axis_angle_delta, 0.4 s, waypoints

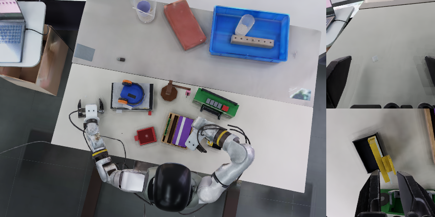R 222 -130 120, -8 -28 -96, 50 82 -28, 18. L 310 410 31, 87 32 -36, 24 -94 -25, 81. Camera 106 41 1333, 16 2 -99, 14 -99 0

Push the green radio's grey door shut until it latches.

right position: 2.6 0.8 0.1; rotation: 0.01 -0.40 -0.92 19.8; gripper: 1.7
left position: 0.0 0.0 0.0
